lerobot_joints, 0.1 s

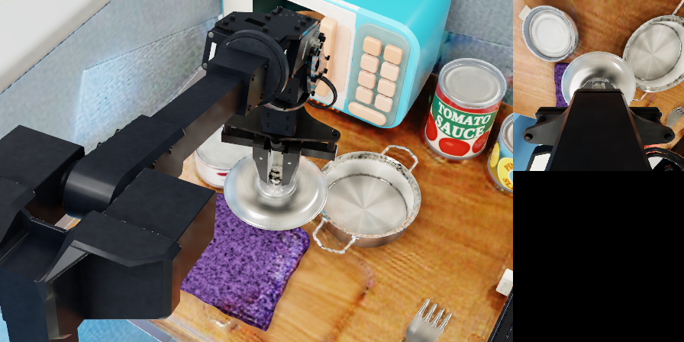R joints 13 16 7 5 67 -12, 335 91 82, 0 1 -100, 42 -91 -1, 13. Camera -8 -140 598, 50 37 -78, 60 -80 0
{"j1.pos": 13.4, "j2.pos": 16.2, "j3.pos": 7.0, "j4.pos": 4.5, "j5.pos": 67.3, "j6.pos": -12.4, "grip.pos": 23}

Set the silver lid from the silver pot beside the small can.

{"j1.pos": 21.6, "j2.pos": 10.7, "j3.pos": 12.4, "j4.pos": 4.3, "j5.pos": 65.8, "j6.pos": -5.6, "grip.pos": 0}
